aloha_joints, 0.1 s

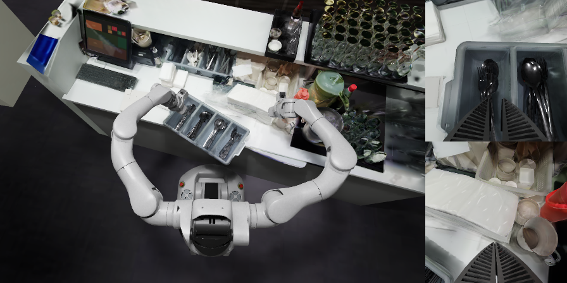R joints 47 -67 -125 -97 134 -46 -38, 608 -349 213, 42 0 -91, -1 -100 -1, 0. L joints -33 36 122 -73 -109 52 0, 646 175 132, 27 -17 -95, -52 -85 0, 18. Camera -49 8 1393, 37 -1 -93, 2 -100 1
[-0.583, 0.629, 2.121, -1.281, -1.894, 0.914, 0.008, 0.15, 0.823, -1.170, -2.181, -1.685, 2.338, -0.808, -0.661, 0.00]

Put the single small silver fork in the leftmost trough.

[-0.563, 0.523, 2.047, -1.229, -2.001, 1.015, 0.151, 0.15, 0.823, -1.170, -2.181, -1.685, 2.338, -0.808, -0.661, 0.00]
